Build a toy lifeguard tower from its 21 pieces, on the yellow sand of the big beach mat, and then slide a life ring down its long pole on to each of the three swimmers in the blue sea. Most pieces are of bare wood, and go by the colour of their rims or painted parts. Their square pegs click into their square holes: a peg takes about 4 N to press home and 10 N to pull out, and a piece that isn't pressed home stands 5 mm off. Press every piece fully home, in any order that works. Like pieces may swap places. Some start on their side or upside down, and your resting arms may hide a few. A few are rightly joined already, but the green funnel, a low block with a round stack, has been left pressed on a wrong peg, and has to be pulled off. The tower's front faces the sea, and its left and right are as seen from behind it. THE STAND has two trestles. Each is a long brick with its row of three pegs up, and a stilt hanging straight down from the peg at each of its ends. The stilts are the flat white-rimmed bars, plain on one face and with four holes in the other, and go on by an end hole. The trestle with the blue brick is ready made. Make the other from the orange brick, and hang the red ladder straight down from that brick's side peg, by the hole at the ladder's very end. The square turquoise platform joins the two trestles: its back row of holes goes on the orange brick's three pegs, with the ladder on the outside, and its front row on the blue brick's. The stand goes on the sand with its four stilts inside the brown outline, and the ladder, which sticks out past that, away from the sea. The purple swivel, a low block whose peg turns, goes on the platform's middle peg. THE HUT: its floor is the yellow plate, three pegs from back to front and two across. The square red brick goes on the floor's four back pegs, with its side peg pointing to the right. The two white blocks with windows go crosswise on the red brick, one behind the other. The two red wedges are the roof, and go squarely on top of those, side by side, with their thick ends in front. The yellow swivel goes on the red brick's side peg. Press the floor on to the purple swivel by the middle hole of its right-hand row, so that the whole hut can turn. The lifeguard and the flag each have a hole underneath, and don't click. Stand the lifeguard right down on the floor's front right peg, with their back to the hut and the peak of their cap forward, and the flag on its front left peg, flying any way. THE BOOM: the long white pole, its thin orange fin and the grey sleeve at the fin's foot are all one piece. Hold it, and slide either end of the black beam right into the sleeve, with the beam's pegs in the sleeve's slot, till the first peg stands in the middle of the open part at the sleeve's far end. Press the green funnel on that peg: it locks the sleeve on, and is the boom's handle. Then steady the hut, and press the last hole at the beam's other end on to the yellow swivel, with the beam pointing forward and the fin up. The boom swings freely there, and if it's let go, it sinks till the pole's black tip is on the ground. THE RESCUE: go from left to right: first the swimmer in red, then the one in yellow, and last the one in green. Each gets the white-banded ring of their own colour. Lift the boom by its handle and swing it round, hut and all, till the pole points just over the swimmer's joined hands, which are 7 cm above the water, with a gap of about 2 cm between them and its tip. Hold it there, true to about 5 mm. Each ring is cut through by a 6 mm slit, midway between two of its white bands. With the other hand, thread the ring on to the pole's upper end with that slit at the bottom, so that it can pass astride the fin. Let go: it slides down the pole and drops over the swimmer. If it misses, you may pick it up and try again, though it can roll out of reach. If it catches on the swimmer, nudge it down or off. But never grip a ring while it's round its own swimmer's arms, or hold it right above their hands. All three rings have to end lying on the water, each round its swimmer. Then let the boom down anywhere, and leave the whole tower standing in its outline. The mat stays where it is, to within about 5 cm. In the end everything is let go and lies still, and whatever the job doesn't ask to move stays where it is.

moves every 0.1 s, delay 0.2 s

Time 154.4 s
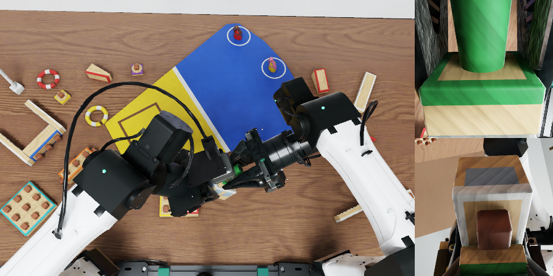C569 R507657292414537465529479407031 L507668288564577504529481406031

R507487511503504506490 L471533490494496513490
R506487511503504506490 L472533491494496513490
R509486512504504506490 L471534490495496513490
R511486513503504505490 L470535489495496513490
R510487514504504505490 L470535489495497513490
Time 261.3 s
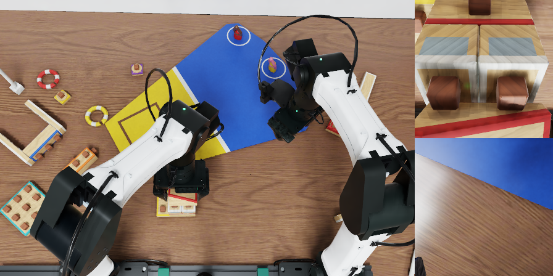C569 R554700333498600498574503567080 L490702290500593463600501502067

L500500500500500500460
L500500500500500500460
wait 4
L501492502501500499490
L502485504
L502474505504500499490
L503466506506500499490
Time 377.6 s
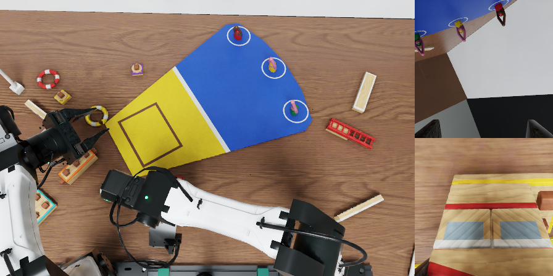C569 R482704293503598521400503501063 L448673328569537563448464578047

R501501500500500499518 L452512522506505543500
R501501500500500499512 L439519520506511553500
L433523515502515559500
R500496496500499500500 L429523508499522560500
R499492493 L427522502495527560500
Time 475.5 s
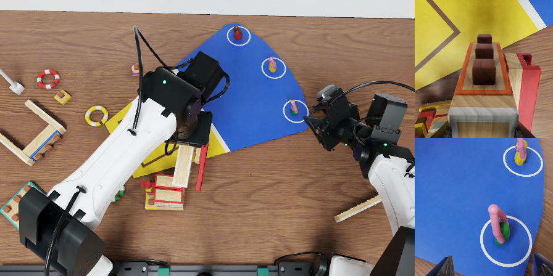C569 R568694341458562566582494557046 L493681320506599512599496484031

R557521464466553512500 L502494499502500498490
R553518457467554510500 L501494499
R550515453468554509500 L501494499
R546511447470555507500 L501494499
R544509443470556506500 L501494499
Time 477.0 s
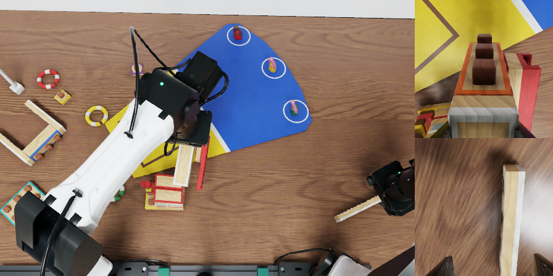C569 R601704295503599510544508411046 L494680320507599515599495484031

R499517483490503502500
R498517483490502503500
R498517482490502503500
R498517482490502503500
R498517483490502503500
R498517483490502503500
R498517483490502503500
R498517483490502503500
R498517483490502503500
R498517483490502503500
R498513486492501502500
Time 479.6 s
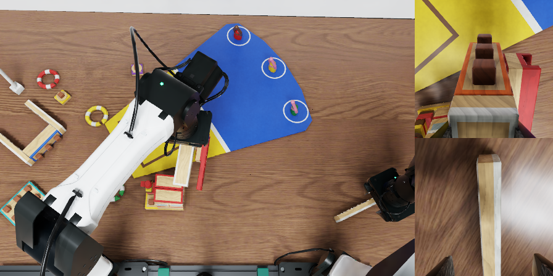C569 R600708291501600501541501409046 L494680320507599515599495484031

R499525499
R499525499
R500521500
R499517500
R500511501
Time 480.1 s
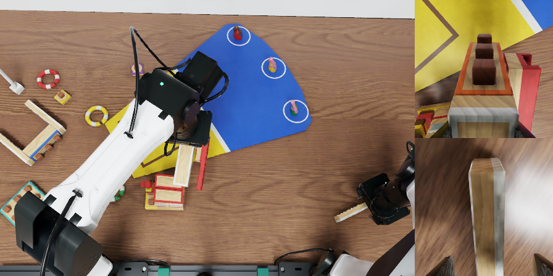C569 R600718290501600501541501409046 L494680320507599515599495484031

R500506501
R501502502
R501501502
R501501502
R501501502
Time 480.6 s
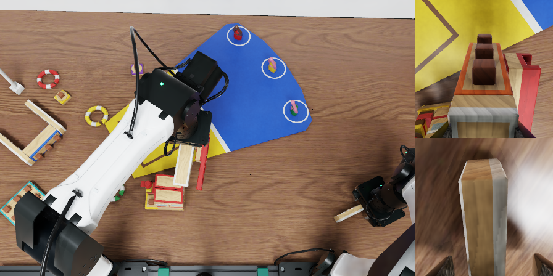C569 R600722290500600500541500409046 L494680320507599515599495484031

R501501502
R501500503
R501500503
R501500502
R501500502
R501500502
R501500502
R501500502
hold
R500500501500500500460
R500500501500500500460
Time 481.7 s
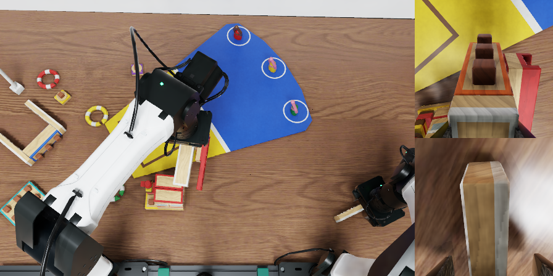C569 R600722290500600501541500409046 L494680320507599515599495484031

R500499501500500500476
R500499501500500500486
R500499502500500500486
R500499501500500500486
R501499502
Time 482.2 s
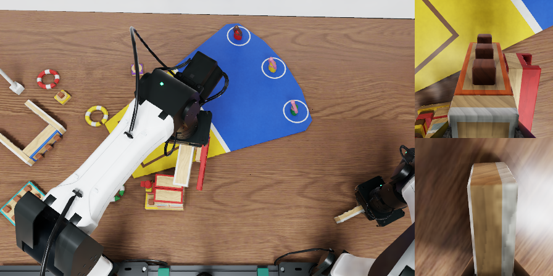C569 R600722290500600500541500409016 L494680320507599515599495484031

R501498502
R501499502
R501499502
R501498502
R501498502
R501499502
R501499502
R501499502
R501498502
R501498502
R501499502
R501499502
R501499502
R500499502
R501498502
R501498502
R501498502
R501499502
R501499502
R501498502
R501498502
R501498502
R501499502
R501498502
R503487505503500498490 L511505503501501495490
R506476509505500496490 L523510506502502490490
R506463513507498496490 L544516516503502480490
R506454516508497495490 L562520522503503471490
R501447525514488494490 L576509522504507462490
R496444534519480492490 L581502515503512457490
R486435546526468488490 L579489503503518455490
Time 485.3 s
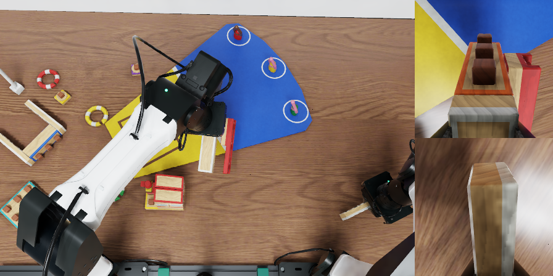C569 R601713291502600503542502409016 L509681330534590528594471480031

R478430553530460486490 L575480491504524454490
R468425549531455485490 L562474475504530457490
R463421544532453484490 L551470464505534460490
R458428533529455485490 L534476460504532470490
R455434526526457486490 L523480461503529478490
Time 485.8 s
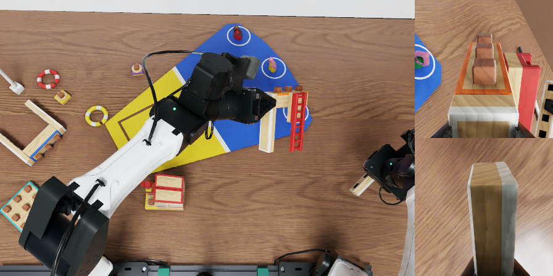C569 R596689308513592537576515436016 L539666335587541528549430448031

R455457517517464490490 L513497471499521490490
R458473513511470494490 L509507481496514497490
R466484509507478497490 L506514489495508500490
R472486507506483498490 L506515494496505501490
R481487505505489499490 L505515497496504501490
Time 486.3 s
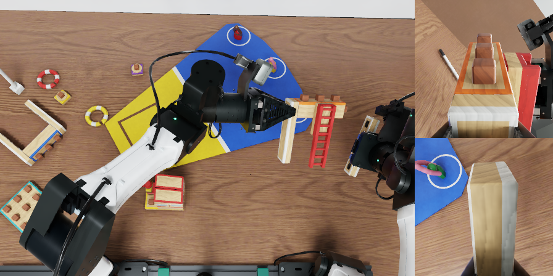C569 R582673316502580560597513479016 L544655325599514505514426434031

R487487504505492500490 L505513499497503501490
R491487503505494500490 L505514499497503501490
R492487503505495500490 L505514500497502502490
R492487503505495500490 L505514500497502502490
R492487503505495501490 L505514501497502502490
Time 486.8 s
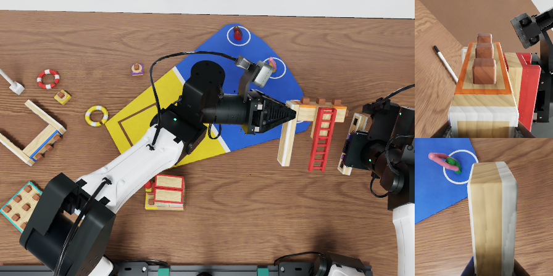C569 R578673317499579561599511487016 L545655324599514503512426434031

R493487503505495501490 L505514501497502502490
R493487503505495500490 L505514500497502502490
R493487503505496500490 L505514501497502502490
R493487503505496500490 L505514501497502502490
R493487503505496500490 L505514501497502502490
R494487503505496500490 L505514501497502502490
R494487503505496500490 L505514501497502502490
R494487503505496500490 L504511500497502501490
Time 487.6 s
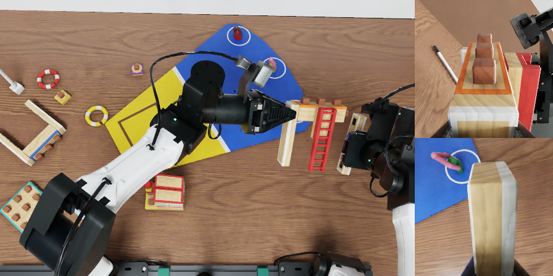C569 R577673317498579561599512488016 L545655324599514503512426434031

R494487503505496500490 L503505500
R494487503505496500490 L502500499
R494488503505497501490 L502498499
R495490502504497501490 L502498500
R497495501 L501498500
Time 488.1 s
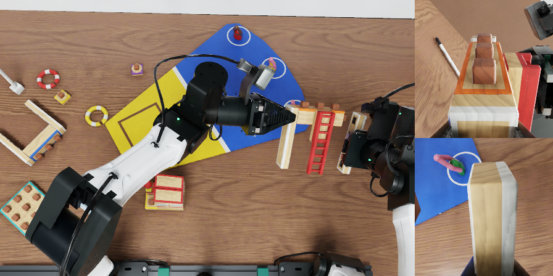C569 R577672317497578562599512490016 L545659324599516501513424436031

R498497500 L501498500
R499498500 L501498500
R499498500 L501498500
R499498500 L501498500
R500498500 L501498500
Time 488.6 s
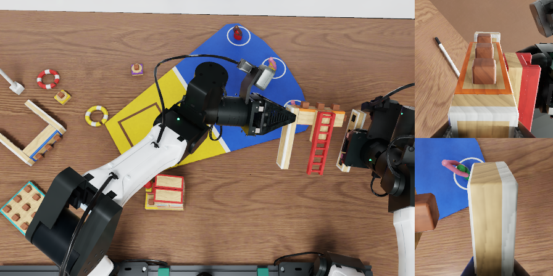C569 R576670318496577564599512492016 L545659323599516501513424436031

R500498500
R499498500
R500498500
R500498500
R498499500
R496500500500498501490
R494500500500497502490
R492499500501496502490
R494499500501497502490
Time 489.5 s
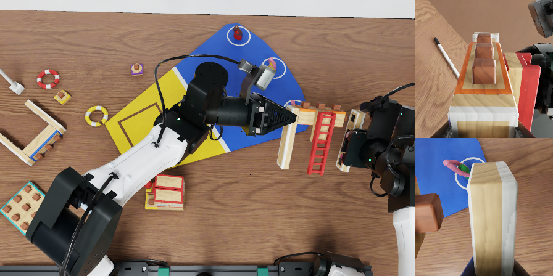C569 R576670318495577564599512493016 L546659323599515500512424436031

R495500500
R497500500
R498501499
R498501499
R498501499
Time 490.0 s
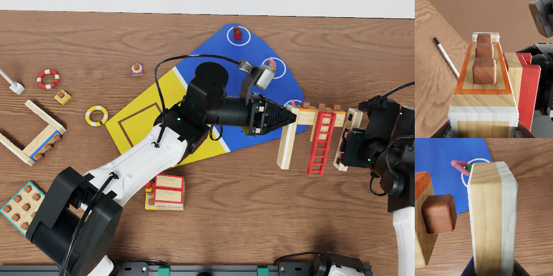C569 R574670318492576564599514495016 L546659323599515500512424436031

R498501499
R498501499
R498501499
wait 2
R500502499
R500502499
R500502499
R500502500
R501502500
R500502500
R501503500
R501503499
R501503499
R501503499
R501503499
R501503499
R501503499
R501503499
R498503499499499500490
R495502500499498500490
R493502500
R492501501500497500490
R495501500
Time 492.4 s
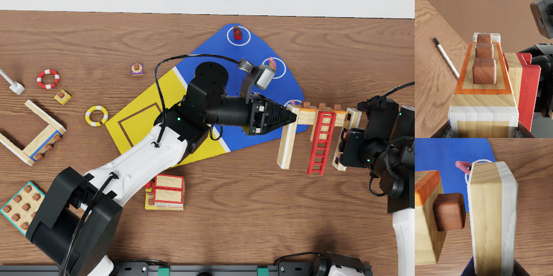C569 R573669318491575565599514497016 L546658323599515500512424436031

R496501498499498500490
R496502498
R496503498
R496503500
R496502501
R496502501
R496501501
R496502500
R496502499
R496502499
R496502499
R496502499
R496502499
R496502499
R496502500
R496502500
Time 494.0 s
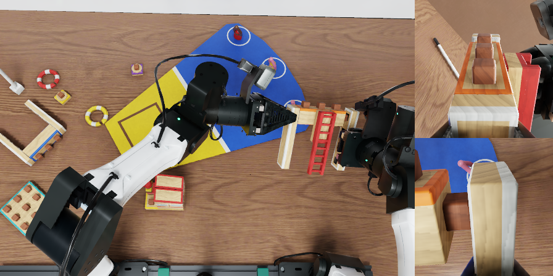C569 R573670318491576565599513498016 L546658323599515500512424436031

R496502500
R496502500
R496502500
R496502499
R496501499
R496501499
hold
R502501500
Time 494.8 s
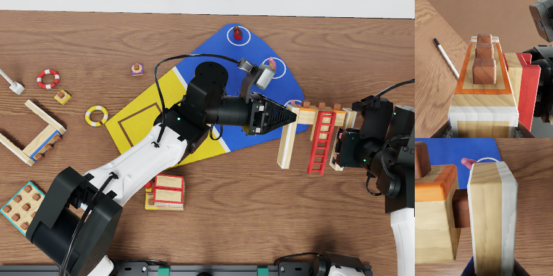C569 R571670318490576564599514500016 L546658324599515501512424436031

R502501500
hold
hold
R502501500
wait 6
R499500500500500500506 L502501499500500501506
R496500500 L503502497
R488497500501495503500 L505502496500501501500
R478494499502491505500 L507503494
R469493498502487508500 L509504492500503501500
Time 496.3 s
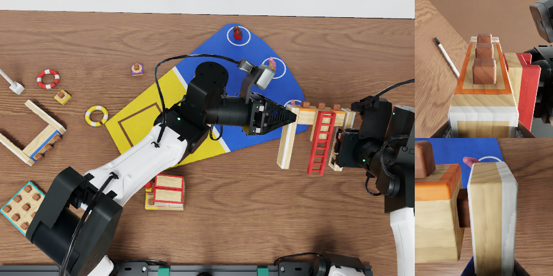C569 R571670318489576564599514500016 L546659324599516501512424436031

R461491497502483510500 L511505490500503501500
R465491497502484509500 L510504491500503501500
R465491497503484509500 L510504491500503500500
R465490497503484509500 L510504490500504500500
R465490497503484509500 L510504490500504500500
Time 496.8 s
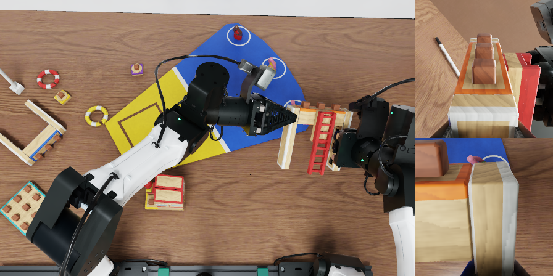C569 R570670318488576564599515502016 L546659324599516501513424437031

R475492498502489507500 L506502494500503500500
R484493499502493504500 L503501497500502500500
R483493499502493504500 L504501496
R483493499502493504500 L504501496
R483493499502493504500 L504501496
R483493499502493504500 L504501496
R483493499502493504500 L504501496
R483493499502493504500 L504501496
R483493499502493504500 L504501496
R483493499502493504500 L504501496
R488504499498495503490 L503501497500501500490
R492515500494497502490 L502501497
R496515501495498501516 L500505497499501501490
R500512501497500500516 L498507496498500501490
R500507501498500500512 L498504496
R503499502 L496504498
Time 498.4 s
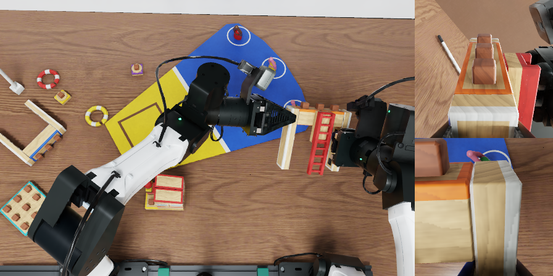C569 R569674318486578560599516502024 L546660324599517501514423438031

R504485499504501497500 L496504498
R505473495507501497500 L496504498
R507465489507501497500 L491504498504500500490
R508457487508500496500 L487504497508501499490
R500461492506491494500 L471510497521501500490
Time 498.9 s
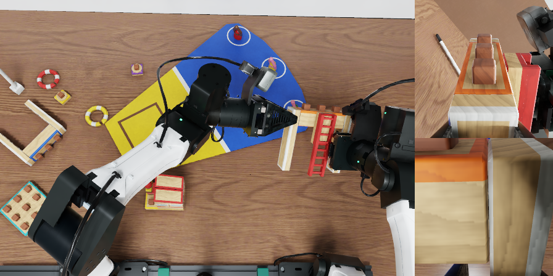C569 R568675316484580558598518503030 L547660323599516500513423438031

R492469497503481492500 L456513494533501500490
R482478503502467489500 L442512490546501499490
R475483506504456486500 L436506484556503499490
R468485506507447485524 L438506476561504500490
R466486505510443485524 L441509472563505501490
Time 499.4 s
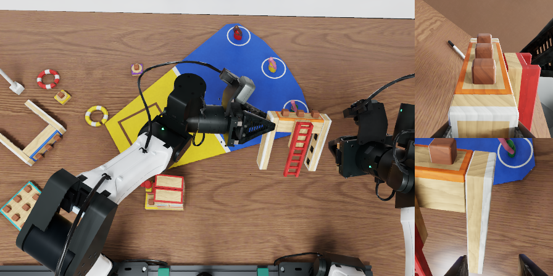C569 R565666312475582552596514524030 L534666322599513503510445417031

R465482504514440488512 L454508473555504501490
R464482503515439490500 L464506477547503502490
R463484502517439493500 L478502484531502501490
R463485501519440495500 L485500490520501501490
R468485499520449497500 L490500493511500501490
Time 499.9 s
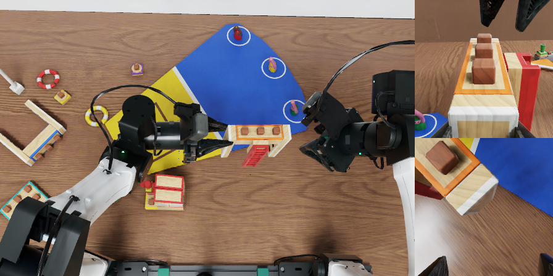C569 R551665313454584528556503583053 L516669316600507506505508400031

R472484497521457499500 L491501495506499501490
R482489499516473499500 L492502495503498500490
R490494502511486499500 L492503496
R497497504506494499500 L492503497
R499497504504497499500 L493503497
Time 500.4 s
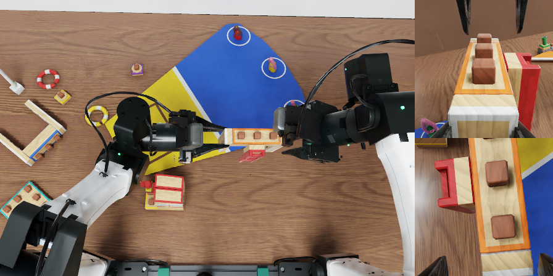C569 R540663313443581513504486599053 L514668315600505504503521402031

R500498503503499498500 L493503497
R501498503502500498500 L493503497
R501498503 L493503497
R501498502 L492503497
R501498502 L494501499
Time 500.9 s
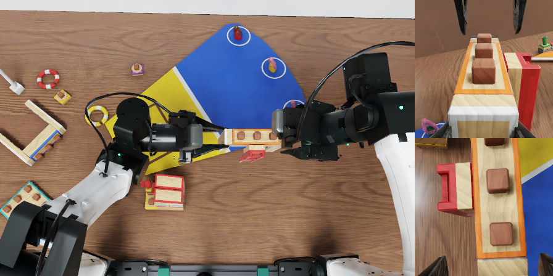C569 R539662313442581514500483599053 L514668314600505504503521402031

R501498502 L496499500
R501498502 L497500500
R501498502 L497500500
R501498503 L497500500
R502498503 L497500500
R502498503 L497500500
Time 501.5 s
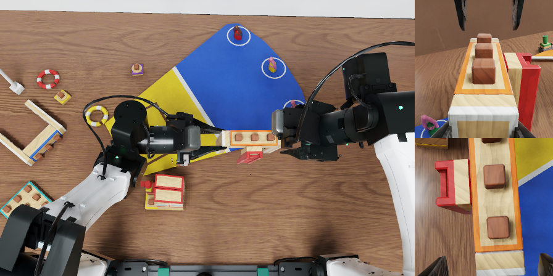C569 R539662313443581513500483599053 L513669314600506505504521402031

R502498503 L498500500
R502498503
R502498503
R502498503
R501497503
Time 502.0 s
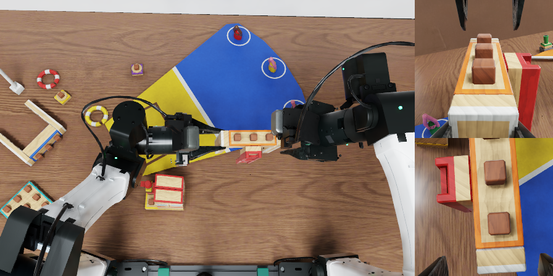C569 R539662313443581513499483599053 L513669314600505506505521402031

R501497502
R500498501
hold
hold
R498502502501499500500
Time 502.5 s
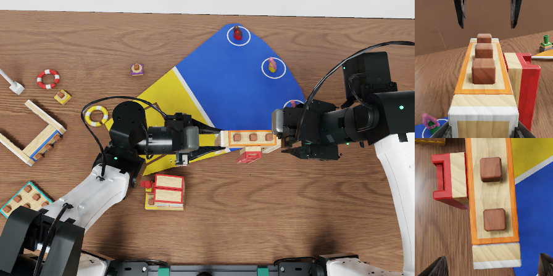C569 R540662313444582515500482598053 L513669314600505506505521402031

R496505503
R491513504501498499500
R488521503
R488529500496499499500
R489531499495501499500
R491528498494502499500
